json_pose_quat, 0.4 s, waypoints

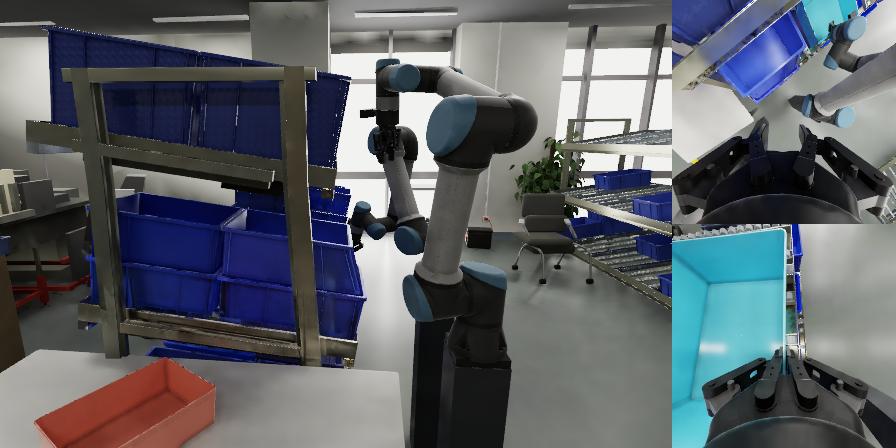R 390 -588 151, 25 -38 -89, -97 -4 -25, 3. L 236 -43 653, -3 -15 -99, -56 -82 14, 50. Camera 304 1259 718, 8 -97 -22, -100 -8 0
{"right": {"position": [0.390, -0.588, 0.151], "rotation": [0.046, 0.682, -0.693, 0.229], "gripper": 0.003}, "left": {"position": [0.236, -0.043, 0.653], "rotation": [0.075, 0.954, -0.291, 0.007], "gripper": 0.050}}

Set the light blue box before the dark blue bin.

{"right": {"position": [0.394, -0.585, 0.143], "rotation": [0.040, 0.693, -0.681, 0.233], "gripper": 0.000}, "left": {"rotation": [0.074, 0.954, -0.291, 0.007]}}
